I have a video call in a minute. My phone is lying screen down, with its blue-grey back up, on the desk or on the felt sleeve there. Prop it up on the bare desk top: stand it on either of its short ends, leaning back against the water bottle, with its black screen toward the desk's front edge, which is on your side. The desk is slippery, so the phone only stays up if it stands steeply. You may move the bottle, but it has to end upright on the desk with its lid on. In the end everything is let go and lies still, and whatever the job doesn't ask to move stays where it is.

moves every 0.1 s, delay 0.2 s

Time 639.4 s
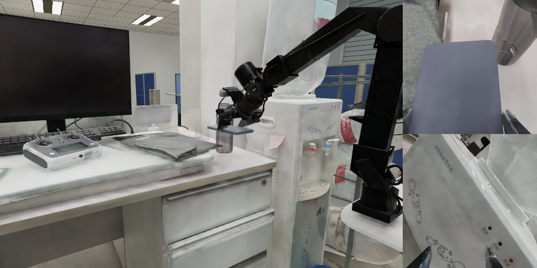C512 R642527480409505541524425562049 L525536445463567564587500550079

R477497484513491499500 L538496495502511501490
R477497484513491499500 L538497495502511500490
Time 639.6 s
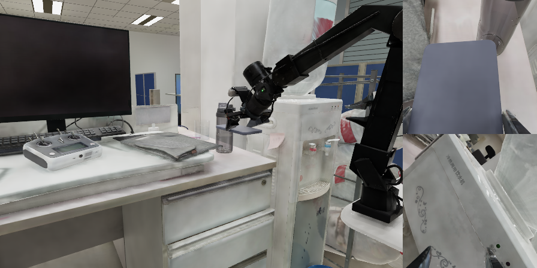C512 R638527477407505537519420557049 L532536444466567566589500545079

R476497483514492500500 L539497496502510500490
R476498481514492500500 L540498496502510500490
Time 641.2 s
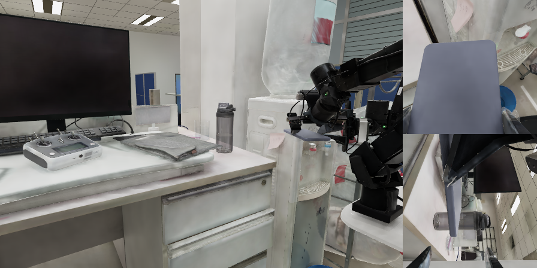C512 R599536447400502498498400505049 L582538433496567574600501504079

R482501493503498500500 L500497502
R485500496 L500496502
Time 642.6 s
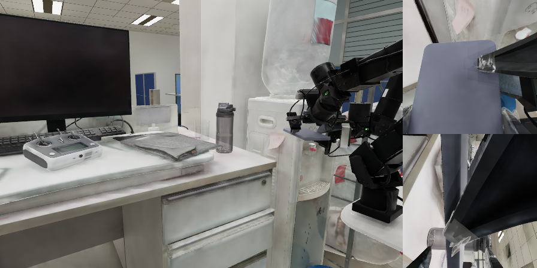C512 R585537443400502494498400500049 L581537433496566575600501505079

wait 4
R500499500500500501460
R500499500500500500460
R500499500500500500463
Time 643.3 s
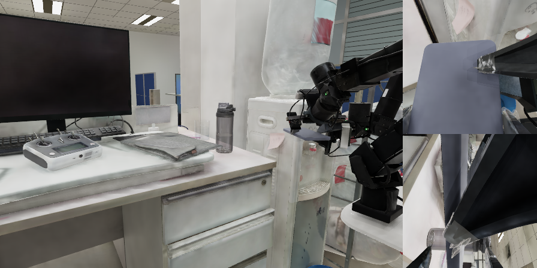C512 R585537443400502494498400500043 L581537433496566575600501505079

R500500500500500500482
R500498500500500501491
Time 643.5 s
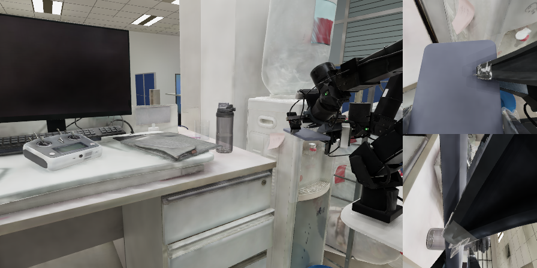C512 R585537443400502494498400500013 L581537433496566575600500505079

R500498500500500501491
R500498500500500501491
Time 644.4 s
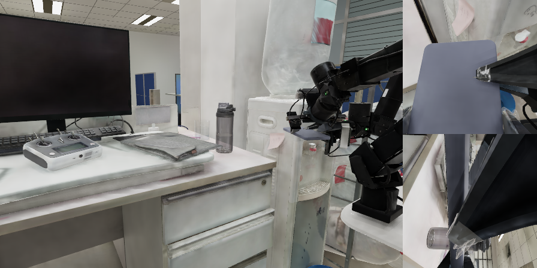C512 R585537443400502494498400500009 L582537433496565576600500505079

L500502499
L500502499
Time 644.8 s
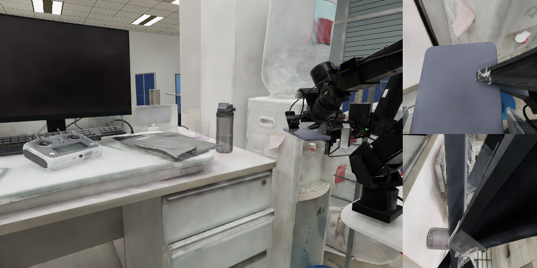C512 R585537443400502494498400499009 L581537433496565576600500505087

L501493490
L501485480
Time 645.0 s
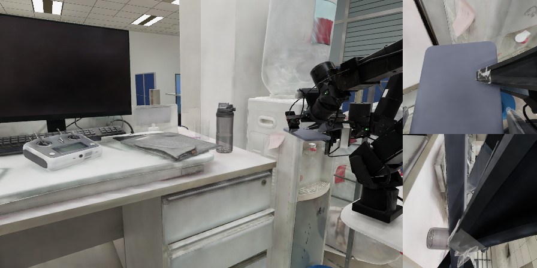C512 R585537443400502494498400499009 L581537433496565576600500505087

L502477474
L504477472
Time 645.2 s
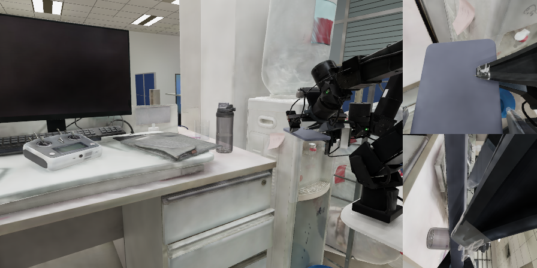C512 R585537443400502494498400499009 L581535431495565576600500506087

L505479473
R500500500487500499492 L504475488
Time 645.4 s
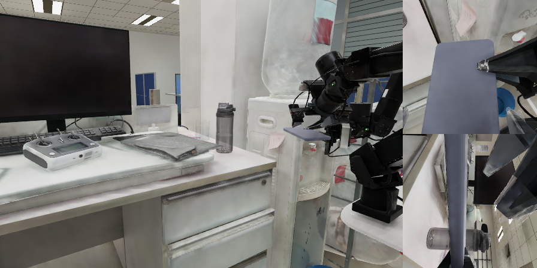C512 R585537443400502494498400499009 L581530426495565576600501506087

R500500500474500498492 L502470501
R500500500472500498492 L501471507
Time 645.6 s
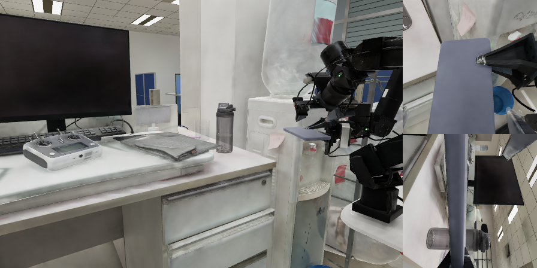C512 R585537443400502494498400502009 L582525422495565576600501506087

R500500500468500497492 L501478514
R500500500466500497492 L500483519
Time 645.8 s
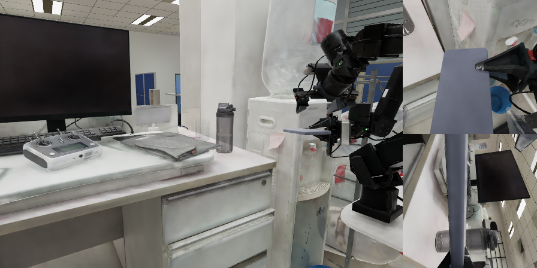C512 R585538443400502494497402517009 L581518423495565576600501506087

R500500500467500497492 L499485520
R500500500472500498492 L498485517
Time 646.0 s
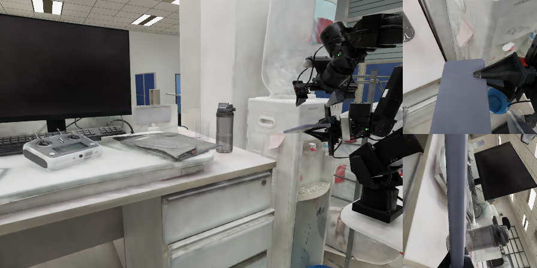C512 R585538442400502494496407536009 L582514426496566575600501505087

R500500500481500498492 L499489512
R500499500481500498492 L499491510
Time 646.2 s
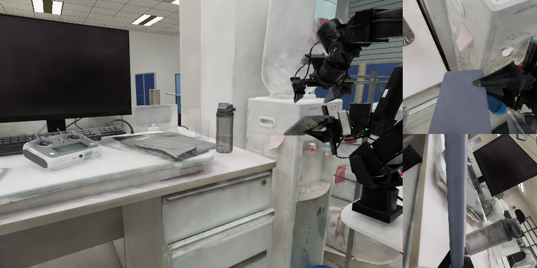C512 R585538442400502494495416553009 L582512429496567574600501505087

R500499500480500498492 L499492509
R500499501480500498492 L499493509
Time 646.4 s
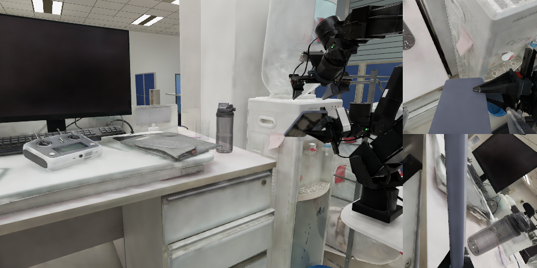C512 R585538442400502494495423563009 L581510431496566575600501505087

R500499500482500499492 L500494508
R500499500484500499492 L500494508
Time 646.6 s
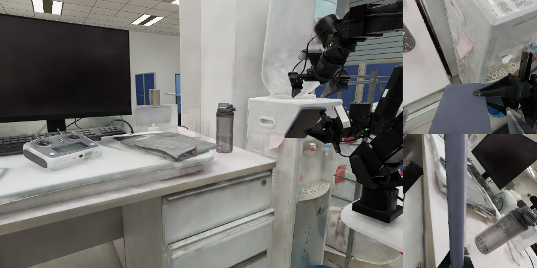C512 R585538442400502495494431573009 L581509433496567575600501505087

R500498501484500499492 L500493508
R500498501484500499492 L499493508
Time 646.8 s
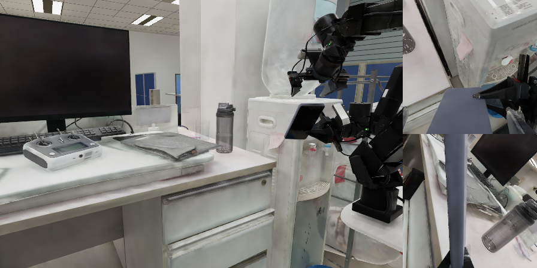C512 R585538442400503495494440580009 L581508434496567574600501505087

R500498501489500499492 L499494506
R500498501471500498492 L500497503
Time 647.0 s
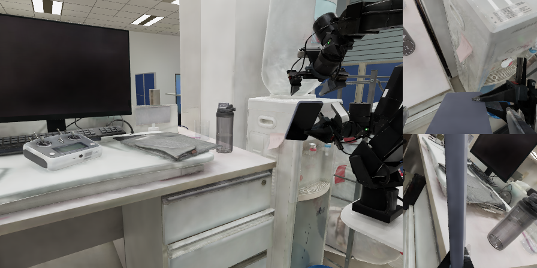C512 R585538442400503494494448585009 L581507436496567574600501505087

R500498501452500496492 L500498501
R500498502448501496492
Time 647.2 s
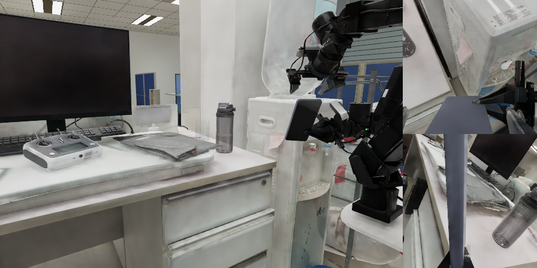C512 R585538442400503494494457590009 L581507436496567575600501505087

R500498502454501497492
R500498501473501498492 L501498501
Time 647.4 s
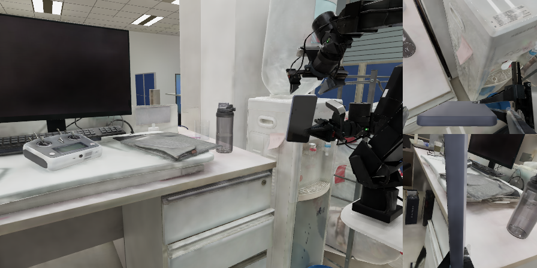C512 R585538442400503494494486599009 L581507436496566575600501505087

R500498501488500499492
R500498501
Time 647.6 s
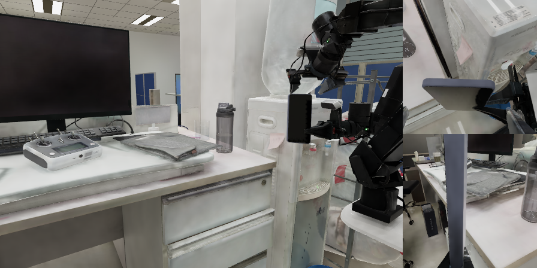C512 R585538441400503494495512599009 L581507436496566575600501505087

R500498501
R500498502
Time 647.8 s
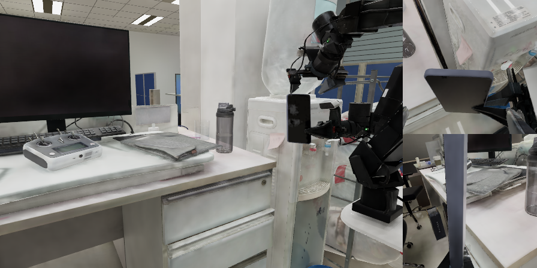C512 R585538441400503494495518598009 L581506437496566575600501505087

R500498502
hold
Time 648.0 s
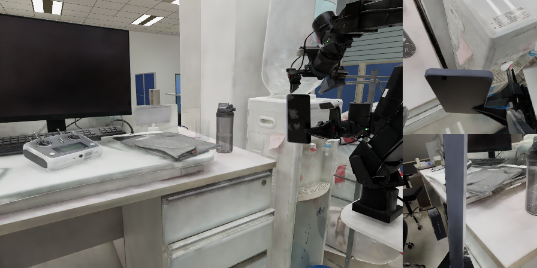C512 R585538441400503494495519598009 L581506437496566575600501505087

hold
hold
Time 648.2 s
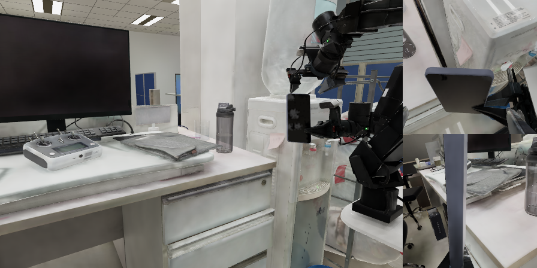C512 R585538442400503495495519598009 L581506437496566575600501505087

hold
L499511510500501498500
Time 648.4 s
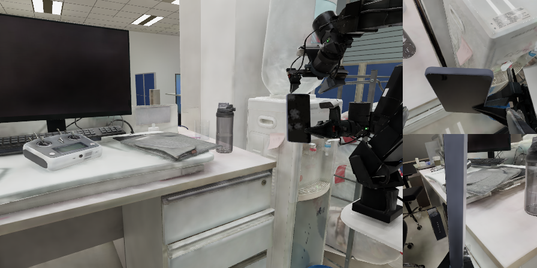C512 R585538442400503495495519598009 L581506437496566575600501505087

L499519518
L500518517500502497500
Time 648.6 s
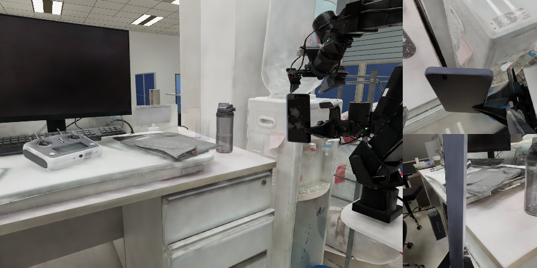C512 R585538442400503495495518598009 L581506437496566575600500505087

L500513515
L501511514
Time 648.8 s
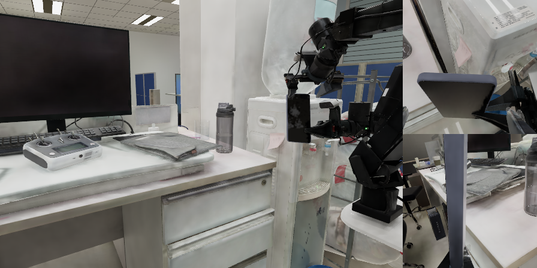C512 R585538442400503495495518598009 L581510440497566575600499505087

L501513513
L501511511
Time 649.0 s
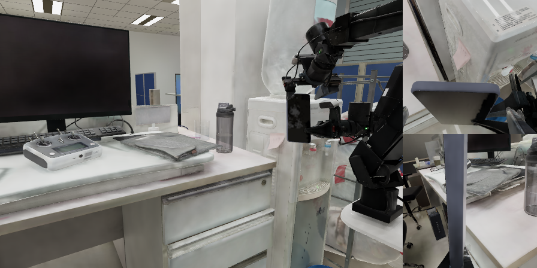C512 R585538442400503495495518598009 L581512443498566575600498504087

L501509509
L500507506
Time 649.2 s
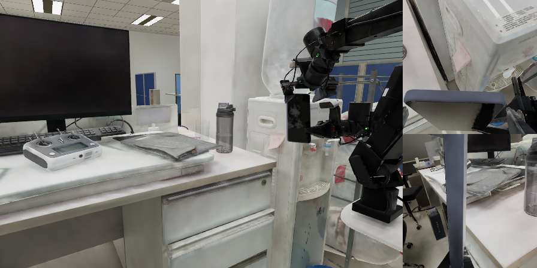C512 R585538442400503495495518598009 L581514445498566575600498504087

L500506505
L500506505
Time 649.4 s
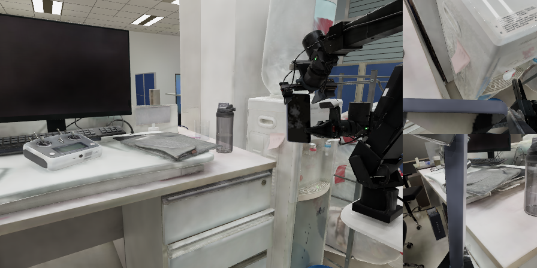C512 R585538442400503495495518598009 L581516447498566575600498504087

L500507505
L500508505
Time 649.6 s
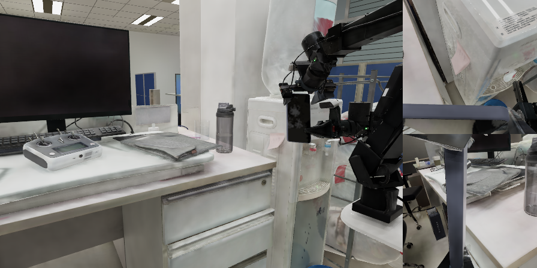C512 R585538442400503495495518598009 L581516448498566576600498504087

L500506503
L500504501
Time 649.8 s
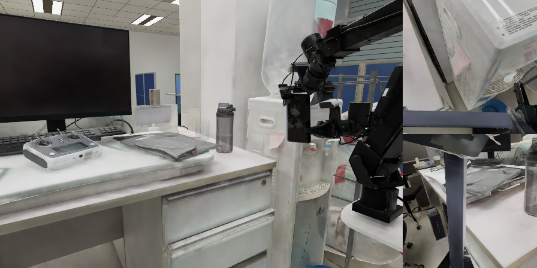C512 R585538442400503495495518598009 L581517449498566575600498504087

L500502500
L500503499
